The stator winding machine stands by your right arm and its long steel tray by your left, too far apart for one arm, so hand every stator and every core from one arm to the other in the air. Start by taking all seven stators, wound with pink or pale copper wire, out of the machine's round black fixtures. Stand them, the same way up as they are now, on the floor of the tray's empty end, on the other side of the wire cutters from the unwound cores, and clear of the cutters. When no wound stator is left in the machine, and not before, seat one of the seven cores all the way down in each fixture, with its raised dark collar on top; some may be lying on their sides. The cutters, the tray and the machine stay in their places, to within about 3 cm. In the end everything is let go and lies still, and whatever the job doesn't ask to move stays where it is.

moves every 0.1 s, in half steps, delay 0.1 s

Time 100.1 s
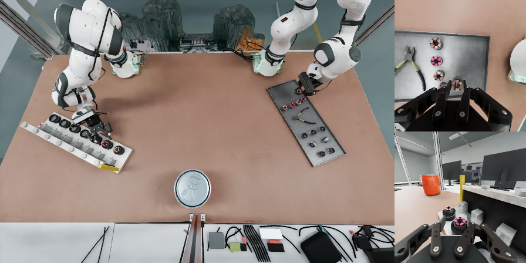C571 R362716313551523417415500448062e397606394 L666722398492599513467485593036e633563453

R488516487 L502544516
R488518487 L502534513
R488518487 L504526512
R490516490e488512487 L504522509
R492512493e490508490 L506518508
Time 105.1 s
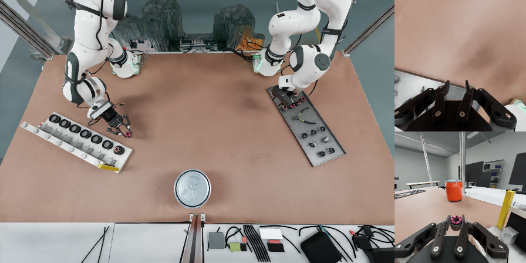C571 R405700321570524432430502428036e406587418 L619712373495600505438493578048e623563454

R669474527494472499490 L311464433504462499500
R670478522494472499490 L308466435504462499500
R674480514494474499490 L307466438504464499500
R678482510494474499490 L311466440503464498500
R682484508494474499490 L312466444505464496500
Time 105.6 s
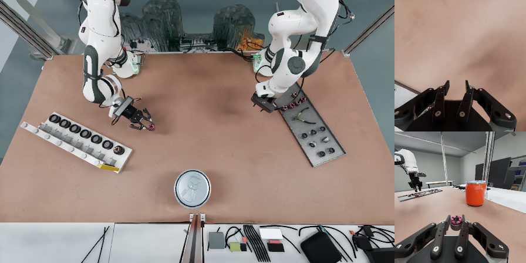C571 R435698330581524447445502417036e410584429 L589706362494600502424494564048e620564447

R683488506495474496490 L310466448505464496500
R683494506496476495490 L308464453504466495500
R685504505498476497490 L305464455504466495500
R684516504500476497490 L303464459504464495500
R686528504502476499490 L303462459504464495500
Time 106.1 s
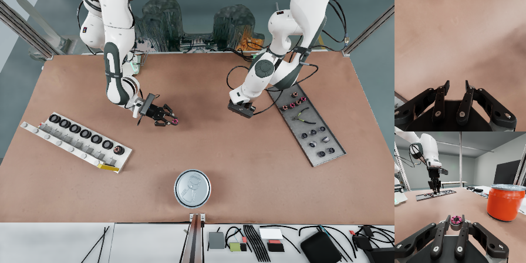C571 R472695338591523466465500406036e415586434 L553700351496600500411496545048e616568430

R675538502503478500490 L307464461504464495500
R667544501503478500490 L314464460502464493500
R639544497503484500490 L335466462502468493500
R616540494503488500490e553568487 L355468465500472493500
R582536488504492499490e539556485 L390474471500478493500
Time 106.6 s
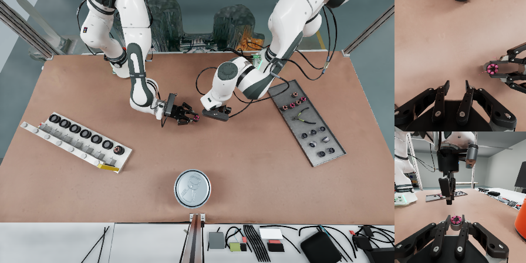C571 R500697343596522481481498402036e423592435 L521696345497600501404497526048e606577415

R558528486504496499490 L417476477498482494500
R534524482506500498490 L448476487499486496500
R521524481506502498490 L467476493499490496500
R517524482506502498490 L482474499498492494500
R517524482506502498490 L487474502498494494500
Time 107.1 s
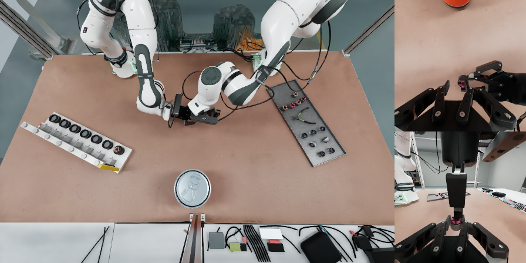C571 R507698344596523484484497401036e425596435 L510695341497600502402497520048e600584409

R518524484506502498490 L486476505498494494500
R518524484506502498490 L486476508498494494500
R515524486506502498490 L486476508496494495500
R512520489 L486480505496496495500
R508510491 L491486504
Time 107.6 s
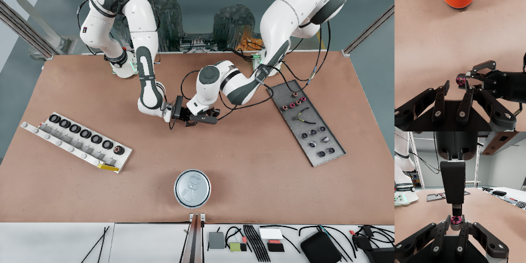C571 R509700343596523485484500401036e426598434 L509694341499600501402499518048e599585409

R505500496 L498492501
R502492499
R498488501 L506502498
R497488502 L504502499
R495490504
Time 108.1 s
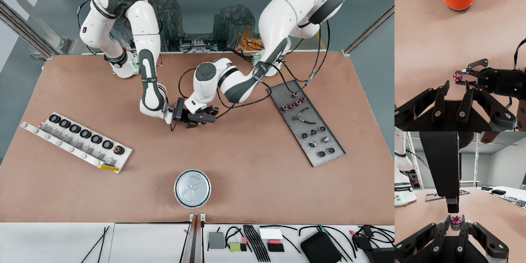C571 R510702341596523484483500401036e428600433 L508692342500600500401500517048e598585409

R496490505
R496490505
R495492504
R495492504
R495494504
R496496505
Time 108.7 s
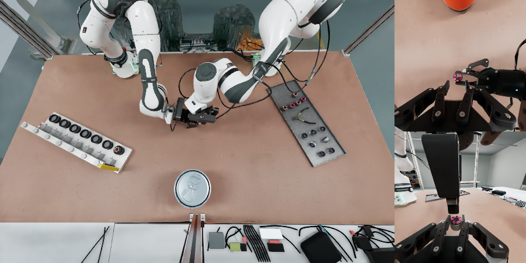C571 R510701341596523484483500401036e428600433 L508692341500600500401500517048e598585409

R496498505
R496498505
R499500506
R501502504
R501502504
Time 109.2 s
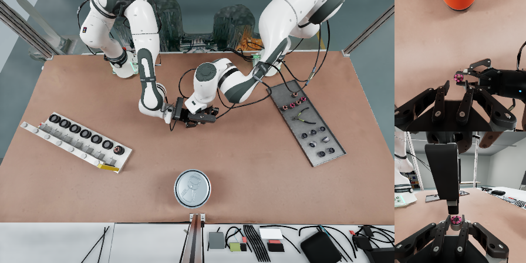C571 R509700341596522484483501401036e427599433 L508692342500600500401500517048e598585409

R502502503
hold
hold
hold
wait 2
L502502499501500502510
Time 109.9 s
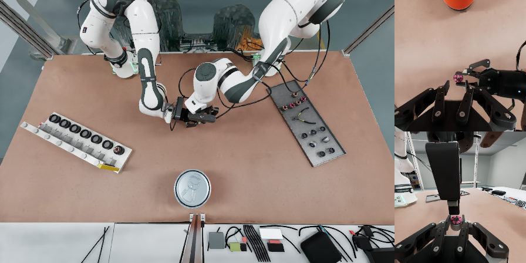C571 R509700342596522484483501401036e427599434 L508692342500600500401500517048e598585409

L500504500501500502510
L497518500501500502509
L497530500
L496542501
L496550498
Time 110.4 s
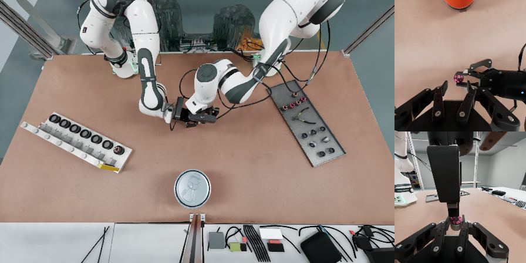C571 R509700342596522484483501401036e427599434 L508694342500600501401500517058e598585409

L498548497
L498540494
L500532493
L500526493
L500522493
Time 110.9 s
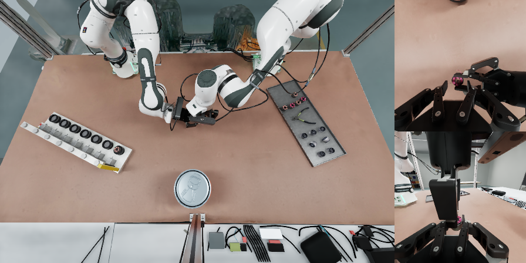C571 R509700342596522484483500401036e427599434 L508701343499600502402499517058e598587407

L500520493
L501516492
L500512490
L498510491
L498508491
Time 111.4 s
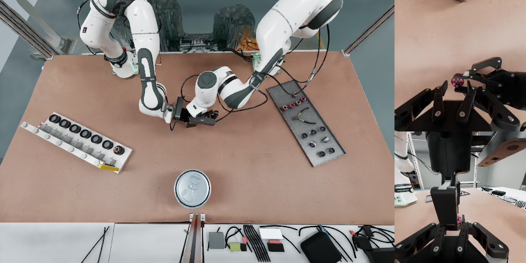C571 R509700342596522484483500401036e427599434 L508703343499600502402499518058e597587406

L498508491
L498508491
L498508494
L496506495
L496502498
L494498499
L496496498
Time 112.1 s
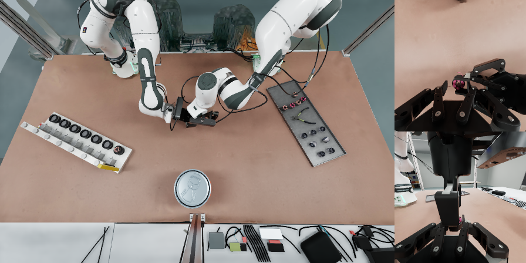C571 R509700342596522484483500401036e427599434 L509704342500600501401499517058e597588406

L496496495
L499498496
hold
hold
hold
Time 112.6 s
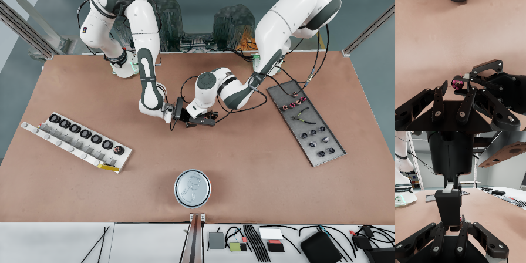C571 R509700342596522484483500401036e427599434 L508704342499600501401499517058e597588406

hold
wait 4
L501498502499502498460
L501498502499502498460
L500498503500500500460
L501498502500500500460
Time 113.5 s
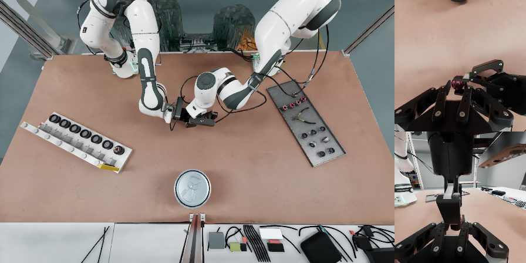C571 R509700342596522484483500401036e427599434 L508704342500600500401500517038e596588406

L501498502500500500464
L501498502500500500464
R500502500500500500526 L501498502500500500464
R500502500500500500526
R497502500500500500526
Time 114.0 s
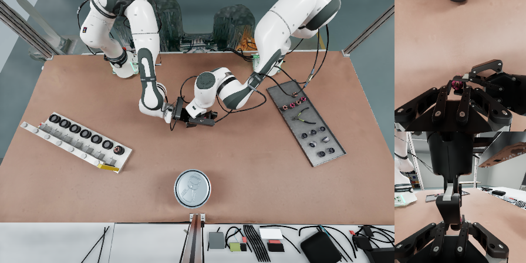C571 R509700342596522484483500401040e427599434 L508704342500600500401500517036e596588406

R497502500500500500518 L503498500
R484502495500502500506 L516500505501502502490
R470502493500506500500 L530500507501506502490
R429502483500512500500 L571506517501514502490
R393502476500518500500 L606506527502522503490
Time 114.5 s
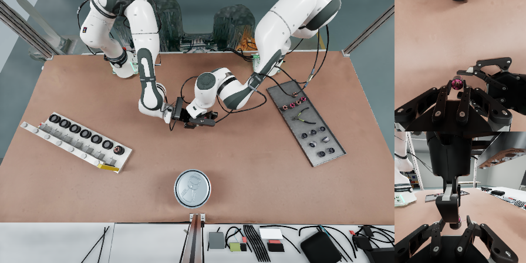C571 R508701341596523483482500402061e427599433 L509705342501600501402500518036e598587406

R356496469500526497500 L646506540502530506490
R333484466501532494500 L673504552502534509490
R321472466500536490500 L688502563502536509490
R315464465499538488500 L696502569500536507490
R317462464498540487500e428438474 L694504576499536506490
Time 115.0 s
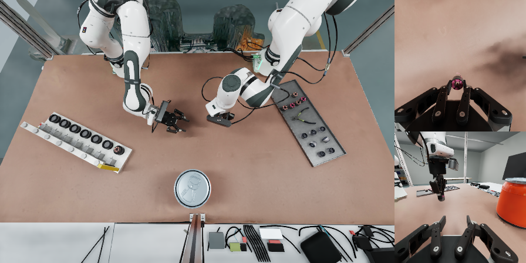C571 R481705333591528469468499405061e423595431 L535708346499600504407498536036e609579412

R317464464496540485500e431446472 L689504577499536506490
R320468461495540486500 L685504581498536507490
R320472461495540486500 L682504578498536507490
R321476460493540488500 L682506578495536506490
R323480459493540488500 L681506576494536505490
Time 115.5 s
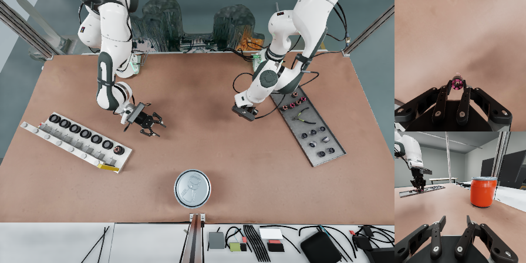C571 R446704324582528451449500414061e415590426 L569712357496600508418492557036e619568428

R323484459494540489500 L683506575492536503490
R322486457493540490500 L683504572492536503490
R319492454491540492500 L681504573492536503490
R321498453491540492500 L679504573494536505490
R324508453491538494500 L675506575494536505490
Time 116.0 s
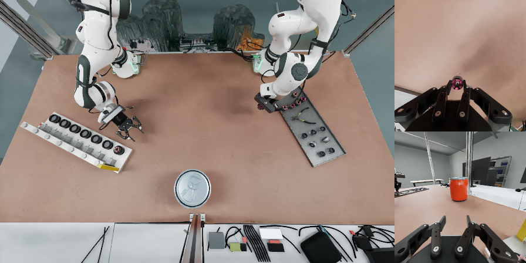C571 R413704316570526433431501428061e408589418 L602715370496599511434489574036e622564444

R329516454492536496500 L671508576494536505490
R350522458493530498500 L664508576494534505490
R371524462495526496500 L658508576492534503490
R411528462495520496500e482542446 L646506570494532502490
R441532462495516494500e484540452 L632504565493530500490
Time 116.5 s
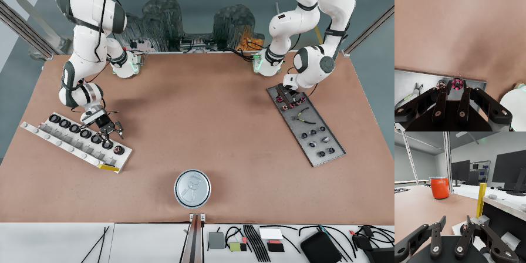C571 R384707310556526421418499442061e403594407 L633718384494599513452486587036e626563452

R473534461495512494500 L610502555494526499490
R489536463495510494500 L591502547494524499490
R497536467495508496500 L568504536494520499490
R500538470495506496500 L552506528494516499490
R498532474495506496500e493532470 L533518520494512499490
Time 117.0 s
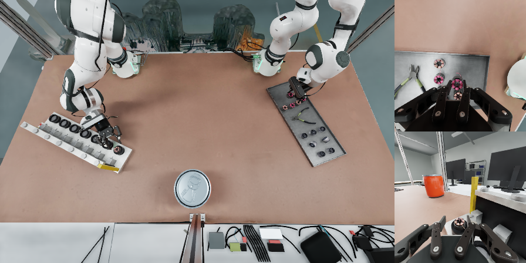C571 R380714305553525419416500445061e401599401 L652720392494599514464485592036e629563454

R493526475495506496500e485524474 L521528514494508499490
R487514480495508496500 L511538512494506499490
R483506481493508498500 L508546511497506500490
R483500485493508498500 L507544510
R486500488494508499500 L509540508
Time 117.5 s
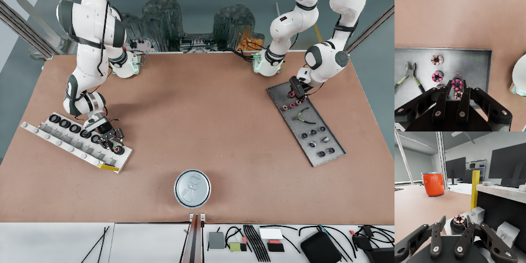C571 R381718303554525419417501445061e401602398 L655724394495599512467487593036e631563450

R488500491494508499500 L509532506
R488500491494508499500e486500491 L510524503
R490502493494506499500e484498492 L511520502
R491502494 L512518499
R492496496 L512518499
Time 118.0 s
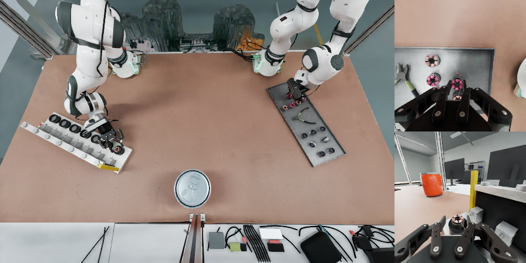C571 R381719303552523418415501447061e400603398 L654729395495599513468486594036e634564443

R498494497 L512518499
R502494499 L512516499
R506494501 L513514500
R504496502 L511510502
R504496502 L510506500
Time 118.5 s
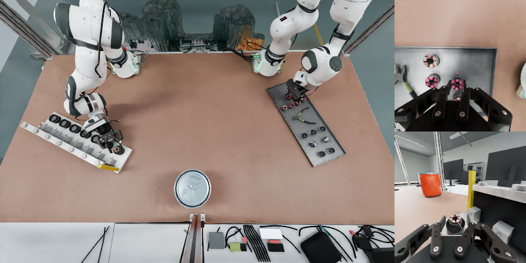C571 R379719302551523417415500448061e398603397 L654731395495599513468486594036e635565441

R502496503 L510506500
R502496503 L510506500
R502496503 L510506500
R502496503 L508504501
R502496503 L505504504
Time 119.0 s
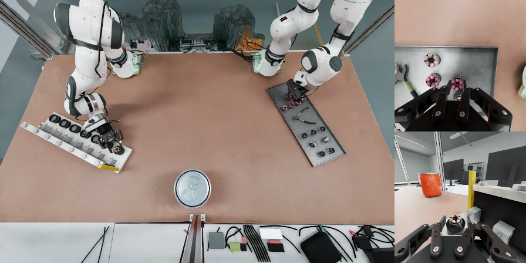C571 R380719302551523417415500447061e398603397 L655731394495599512468487594036e636565440

R502496503 L502504503
R502496503 L501504504
R502496503 L499504506
R501496504 L499504506
R501498504 L499504506
R501498504 L499504506
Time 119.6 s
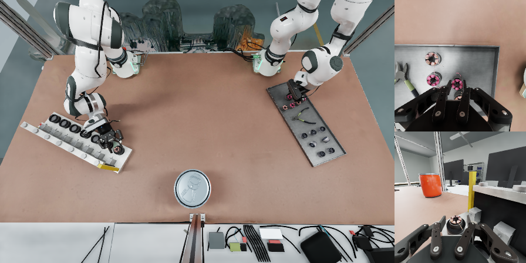C571 R380718302551522417415500447061e398603397 L656731394495599512468487594036e636565440

L499504506
L499504506
L499504506
L499504506
L499504506
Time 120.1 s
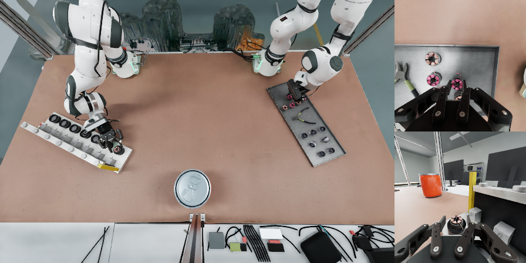C571 R380718302551522417415500448061e398602397 L656731394495599512468487594036e636565440

L499504506
L499504506
R499502498501500502460 L499504506500500500514
R499500498501500502460 L499502506500500500512
R499500498501500502460 L499500506500500500512
R497500500501500502460 L499496506500500500507
R500500500500500500465 L497482502
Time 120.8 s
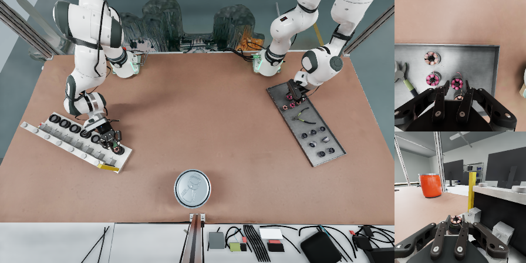C571 R380718302551522417415500448036e398602397 L656731394495599512468487594048e636565440

R500498500500500500465 L498466501
R500480500500500500465 L492446499
R500462500 L488428497
R504440502 L464420482497494500500
R510422503502498499490 L437420470494488499500
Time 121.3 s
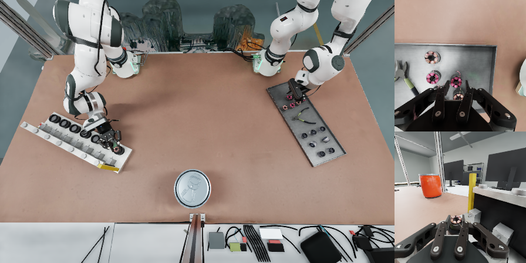C571 R380716302551522417415499448036e399600399 L656728395495599513468486594048e634564443

R538424514503492498490 L391428450494478499500
R564432524505486496490 L356438439496472498500
R605448538505480496490 L328444430496466498500
R635462545505474496490 L319446424498464497500
R658470553504468499490 L319446424498462497500
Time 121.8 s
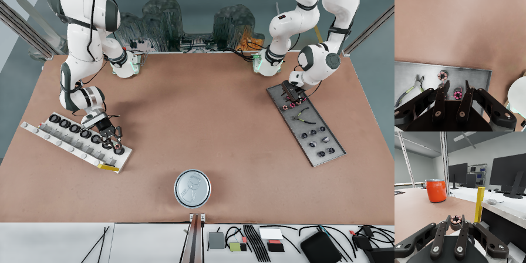C571 R390704304556522420418499443036e399591408 L638719385496599510455489589048e627563453

R670474554503466500490 L317446425499460498500
R674476554501466502490 L318448430497460500500
R674478554498466501490 L315454435498460501500
R674482554498464501490e524486545 L313458439501460502500
R670484552498464501490e527494539 L308462443502460503500
